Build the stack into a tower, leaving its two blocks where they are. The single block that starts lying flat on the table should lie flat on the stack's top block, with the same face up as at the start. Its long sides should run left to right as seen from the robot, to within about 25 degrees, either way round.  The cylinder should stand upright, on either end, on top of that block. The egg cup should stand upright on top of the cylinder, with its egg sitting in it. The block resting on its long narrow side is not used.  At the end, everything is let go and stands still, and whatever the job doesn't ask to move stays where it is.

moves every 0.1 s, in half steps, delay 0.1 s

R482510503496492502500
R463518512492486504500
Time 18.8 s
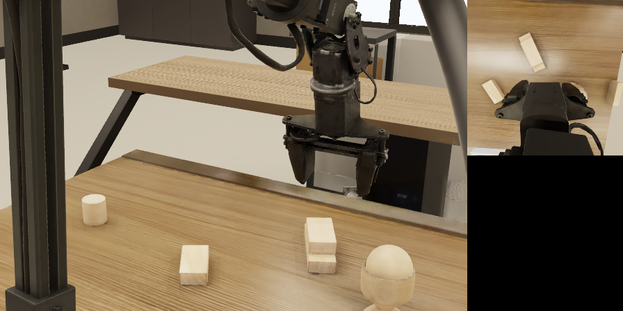C520 R523559391508597521411498545051

R437528518490478503500
R414534525488468501500
R398544530486462503500
R392548532484458503500
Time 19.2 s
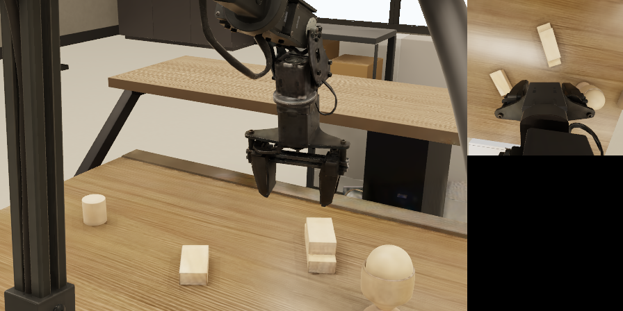C520 R511565394504599515405500530051

R400546530484460503500
R412542533488464503500
R428538526490468503500
R443536521490470501500
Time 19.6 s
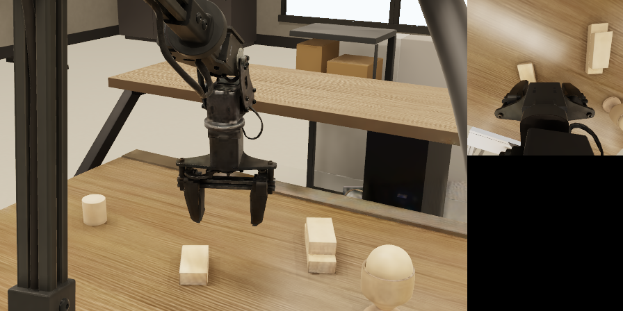C520 R494574398500600505400499507051

R459534510490480501500
R472532500492486502500
R484518501496494502500
R492504504
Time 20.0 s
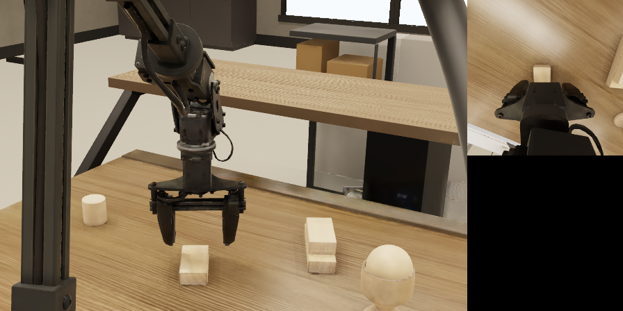C520 R489579399499600500400499497051

R496500504
R496500504
R496500504
R496500502
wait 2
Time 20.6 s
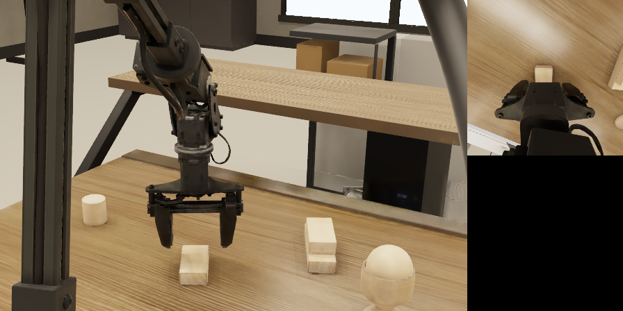C520 R489579399499600500400499496051

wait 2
R494510502
R492522502502504502500
R492532502
R498536498
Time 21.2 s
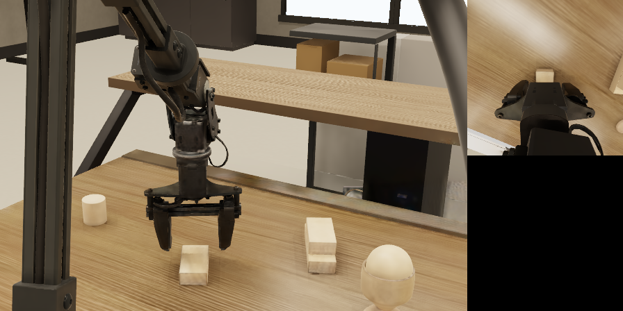C520 R489583400499600502400499496051

R496528496
R498520496
R498510498498502502460
R498504496498502502460
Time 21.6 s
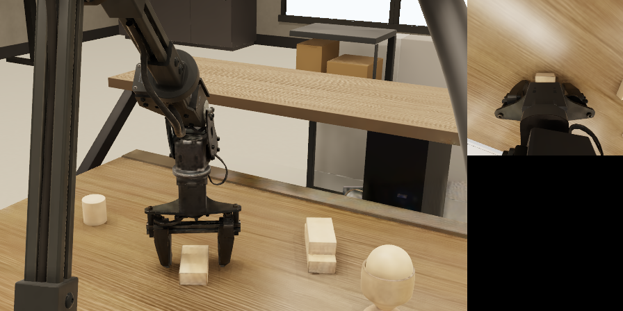C520 R489586400499600501400499496037

R498500498500502500463
R498502498500502502472
R498500498500502502472
R500500496498502500472
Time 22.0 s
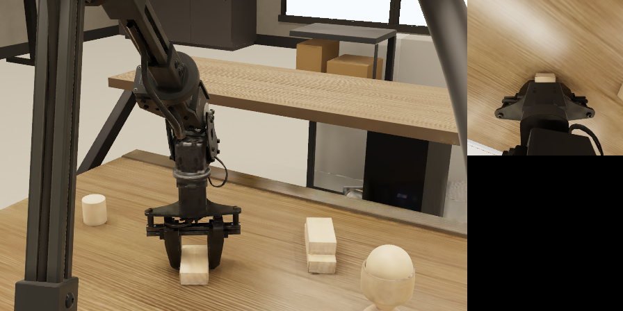C520 R488586400499600501400499496029

hold
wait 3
R506472504502500500490
R512444509506498500490
R541438516502482500490
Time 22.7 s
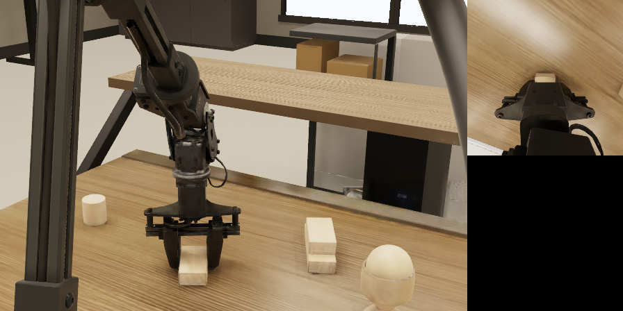C520 R489583399498600498400498493029

R569436526504466500490
R600454530504454500490
R612470529504446500490
R609484527502444500490
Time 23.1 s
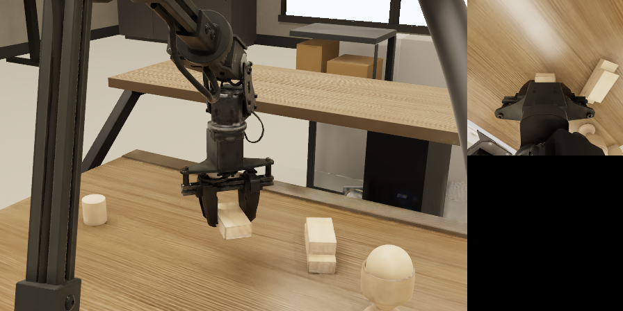C520 R505573406499600500411499455029

R599500520500440500490
R581506517500444500490
R567508512500450500490
R548510509500468500490
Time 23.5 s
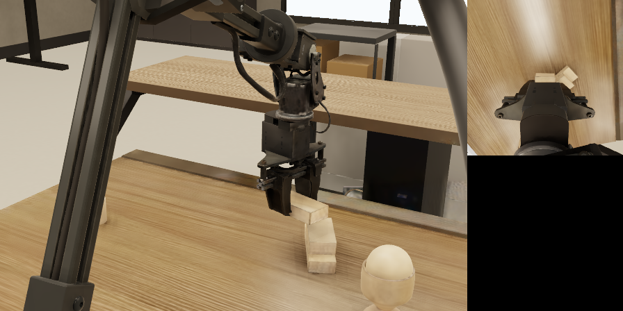C520 R517574409499600500433499425029

R536512504500482502490
R522508501500492502490
R510500501
R506496502
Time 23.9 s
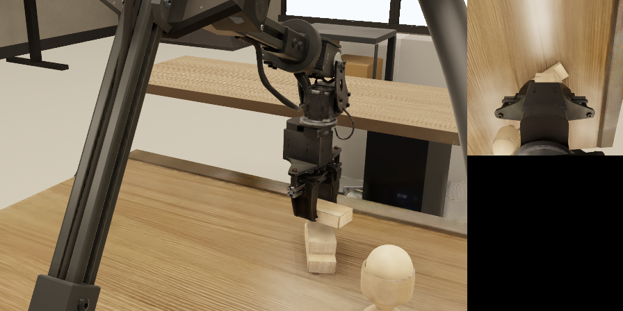C520 R521576410499600499439498421029

R506496500
R504498502
R506498500
hold
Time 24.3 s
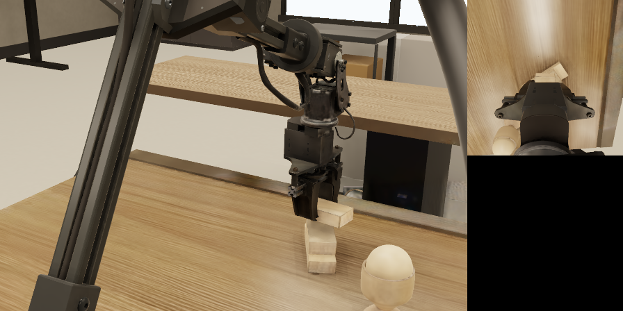C520 R521575410499600499439499421029

hold
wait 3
R490514497498496498490
R480528497496492498490
R484524501498494496490
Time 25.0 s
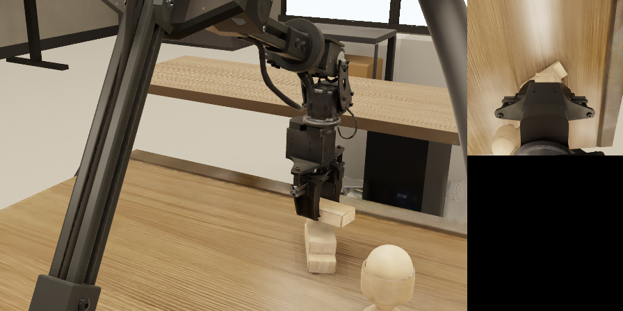C520 R521576410498600499439498421029

R490516501
R496508504
R502506500
R502504498500500498523
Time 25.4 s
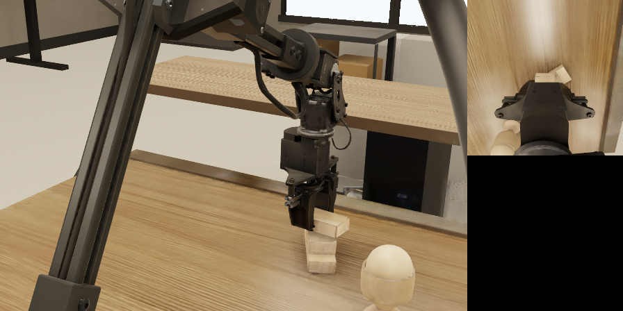C520 R520578410498600499440498420030

R498504500500500498523
R498504502502498498520
hold
hold
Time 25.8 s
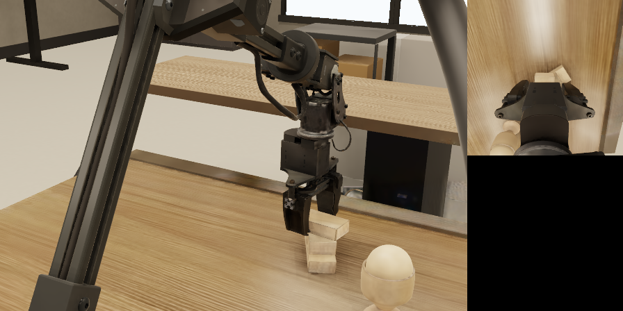C520 R520579410499600499440498420050

hold
hold
hold
hold
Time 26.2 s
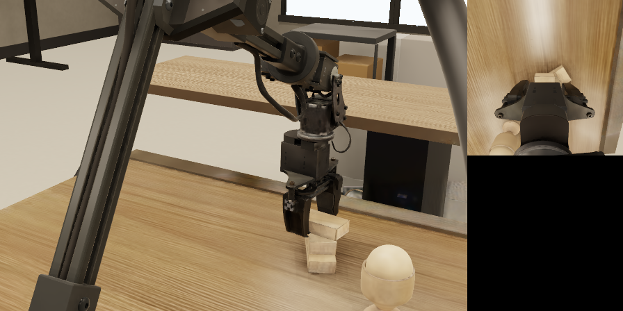C520 R520579410499600499440499420050

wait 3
R502472502
R502446504502500498500
R492440506502502498500
R481440511504506498500
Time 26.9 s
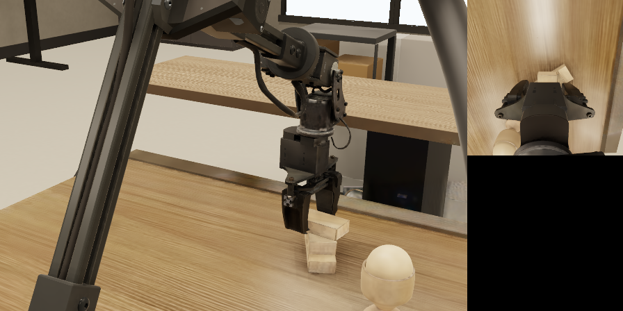C520 R520575409498600498440497420050

R445458517502512500500
R412476523500516500500
R382486531498518502500
R364492538498518502500
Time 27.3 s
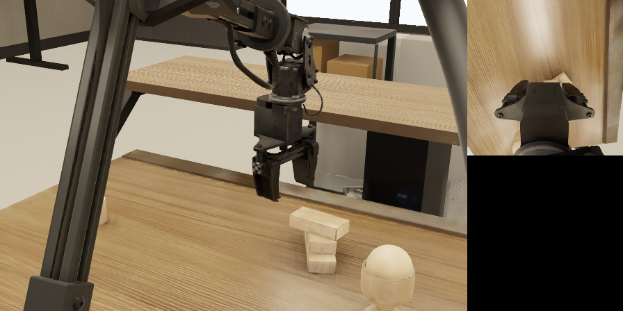C520 R507569414499600500430499429050

R357500544498520500500
R355508543498522500500
R359512540498524500500
R365514538500524500500
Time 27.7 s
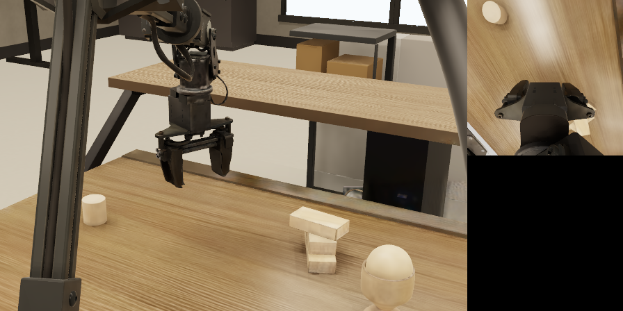C520 R479570422498600501415499447050

R382520533498522500500
R394520528498522500500
R415522521498522500500
R431522516498518500500
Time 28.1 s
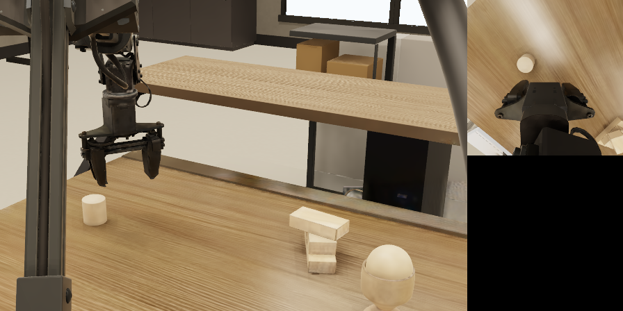C520 R461573428498600501407499462050

R451522513498514500500
R465522510500508500500
R482512505
R494504504
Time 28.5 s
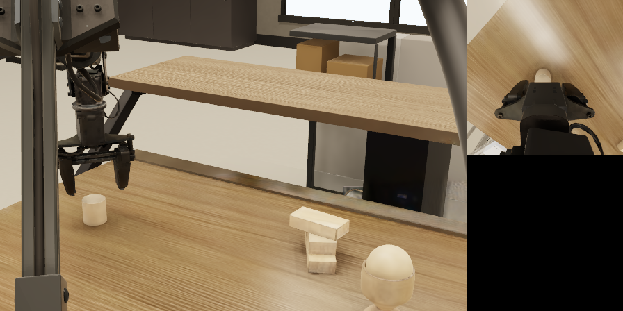C520 R456577429498600500406498466050

R498498504
R496498504
R496498504
R496498504
R498498504
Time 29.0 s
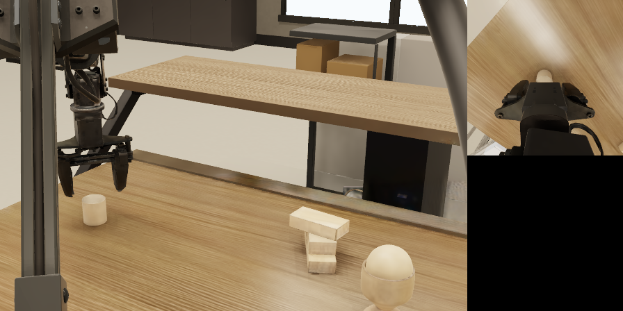C520 R456577429498600500406498467050

hold
hold
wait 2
R500514494
R498528492498502500500
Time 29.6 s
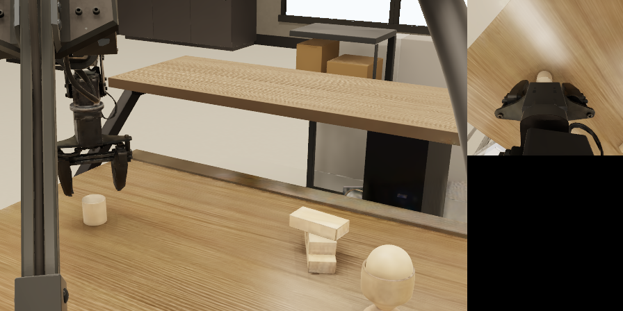C520 R455577430498600502406498467050

R500534494
R500536494
R500530494
R500518496
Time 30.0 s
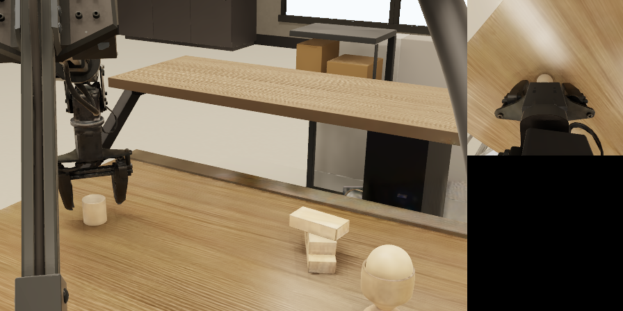C520 R455583429498600501405498468050

R500510498498500498460
R500506498500500498460
R502504498500500500463
R502500500500500500473
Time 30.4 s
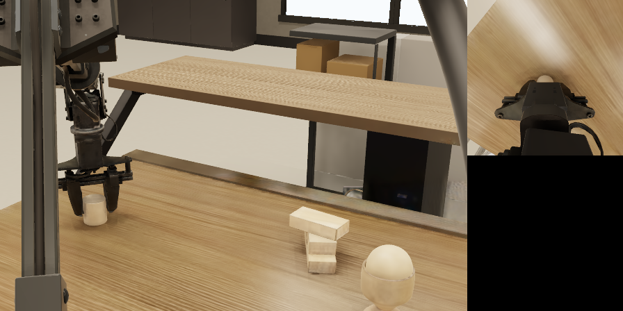C520 R455584429499600500405499468028

R500502498500500500473
R500502498500500500473
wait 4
R506480494498502500490
R513462489496504500490
R541446486498504500490
R565432488504508500490
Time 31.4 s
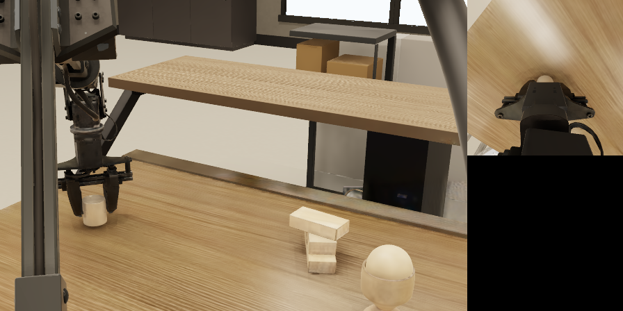C520 R456581427499600498405498468028

R601434482506514500490
R628446474504520500490
R640458466502524500490
R642464462502526500490
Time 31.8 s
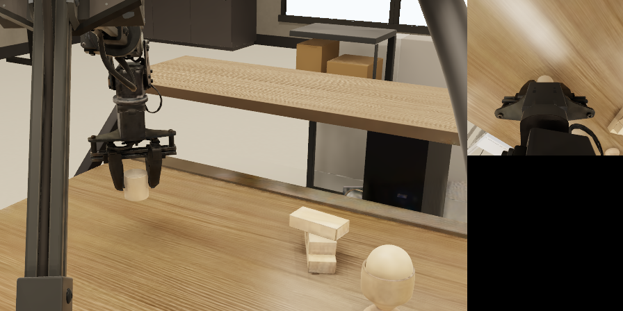C520 R476571422499600500402499478028

R639470458500528500490
R637476456498528500490
R627482461498526500490
R618490465498528500490
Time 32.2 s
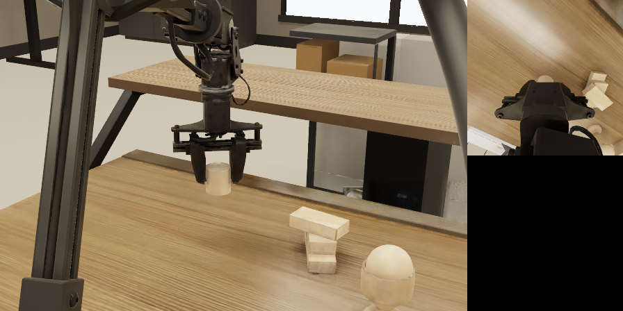C520 R503568414499600500400499497028

R604494470500526500490
R592496469500524500490
R574498476500520502490
R559502479500518504490
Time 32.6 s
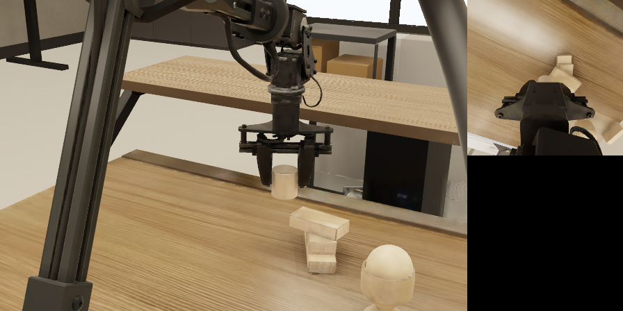C520 R517567409500600502401499511028

R541514484500514504490
R531518488500514502490
R518512493500508502490
R510504497
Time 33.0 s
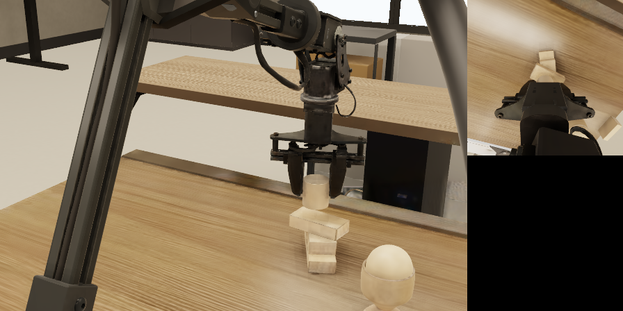C520 R522569407499600501401499517028

R504500500
R506498500
R506498500
R504498498
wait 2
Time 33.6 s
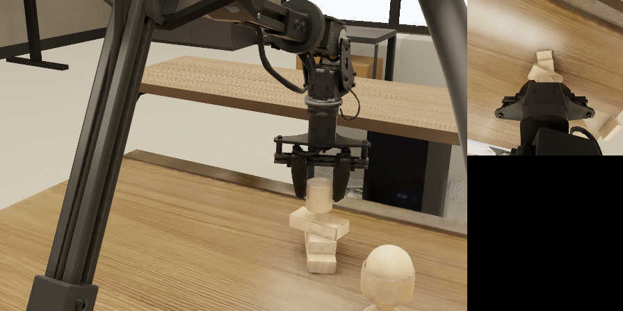C520 R523569407499600501402499518028

hold
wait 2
R502510500
R504518500
R502518500
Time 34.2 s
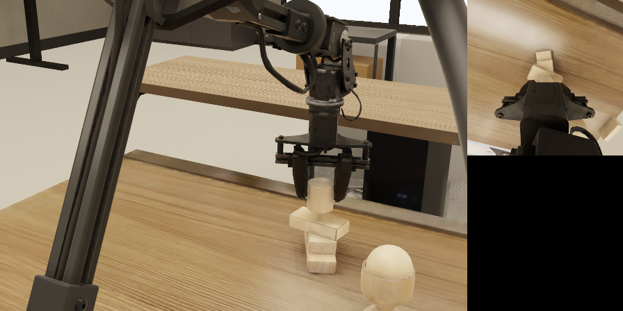C520 R524570407499600502402499518028

R500516498
R498512498
R500506500
R500506500498502500524
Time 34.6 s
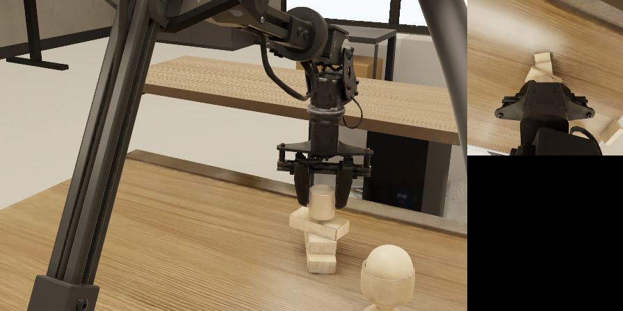C520 R524572407499600502402499518028

R500504500500502500524
R498504500500500500520
hold
hold
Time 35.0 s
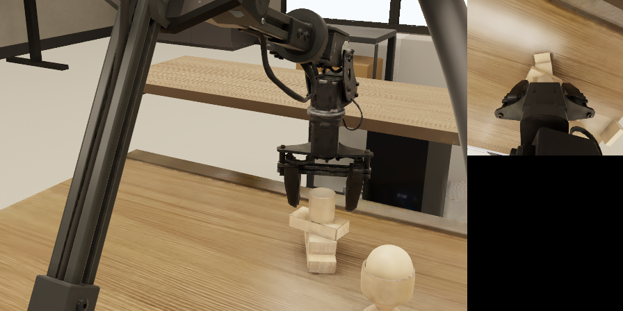C520 R524572407499600501402499518050

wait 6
R500472502
R502446504502498498500
R502438498
R504438494504500498500
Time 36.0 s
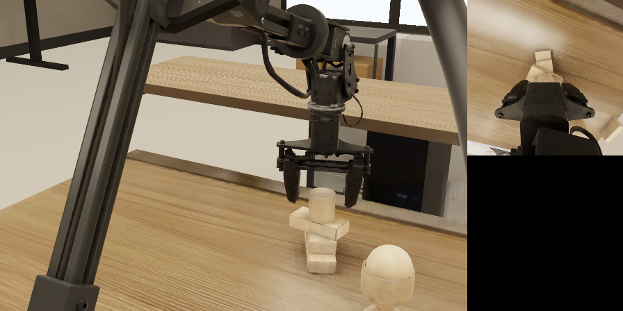C520 R523567407498600500402498519050

R512450467506508496500
R524466437510516495500
R533480410512526493500
R538490398514530493500
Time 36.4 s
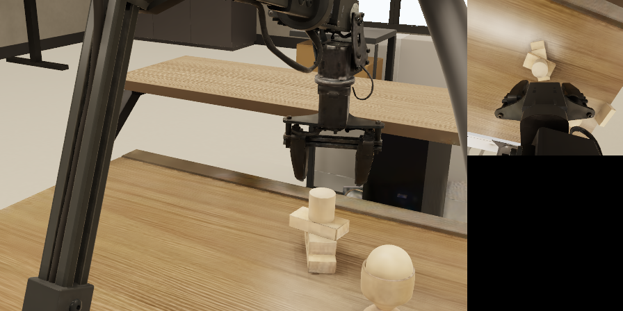C520 R527562397502600505404500527050

R536494404516534493500
R533500412518536493500
R526504429516532495500
R522504439514528495500
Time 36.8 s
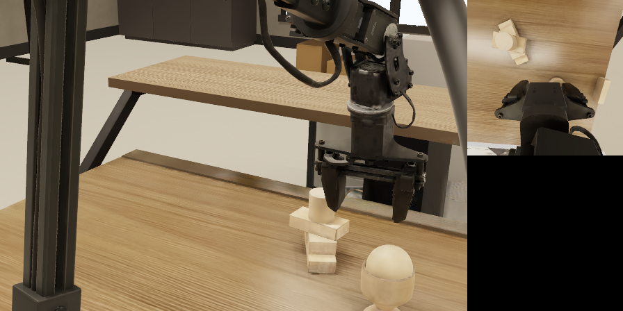C520 R533564379509598517413499549050

R517508457508518494500
R512508471504510496500
R505502486
R502498494
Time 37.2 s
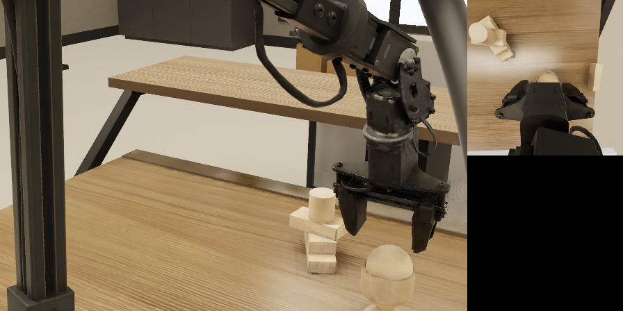C520 R534566374511598518416499554050

R502494498
R502496500
R502496500
R500496500
R500496500
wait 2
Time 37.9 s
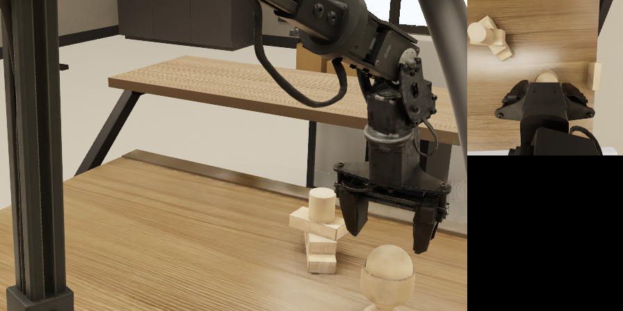C520 R534565374512597519416499555050

hold
R502512498
R502526496500500502500
R500536496
R498538498
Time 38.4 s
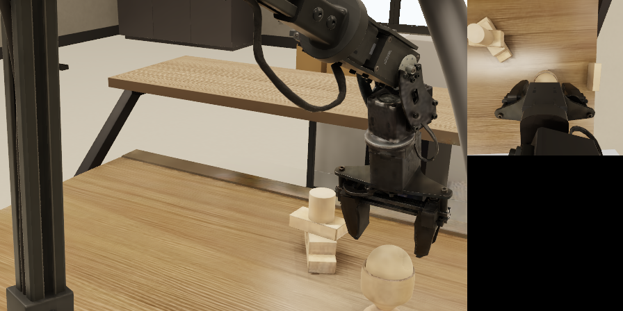C520 R535567374513597521417499556050

R498540498
R498540498
R498532498
R496526496
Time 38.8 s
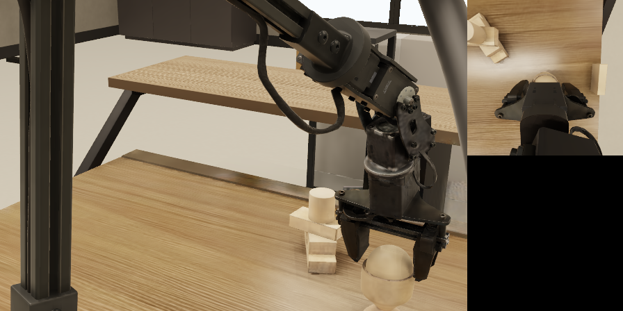C520 R535573374513597521417499555050

R498520498
R498516498
R498512500
R498508500
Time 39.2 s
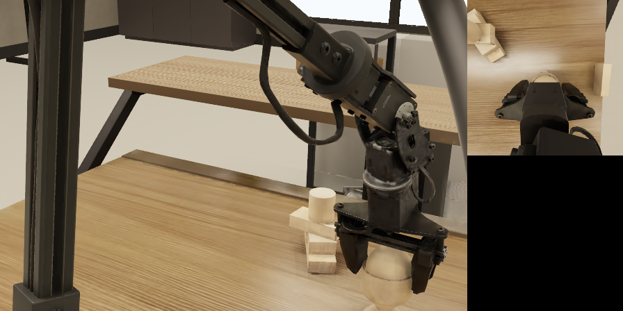C520 R535575374513597521417499556050

R500506500
R500506498
R498506500
R498504500
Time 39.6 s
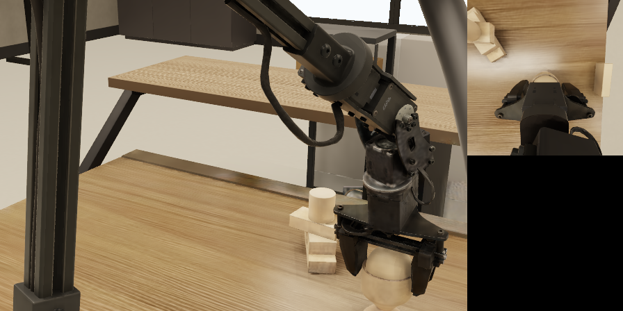C520 R535575374512597520417499555050

hold
hold
hold
R500500500498500500460
R500500500498500500460
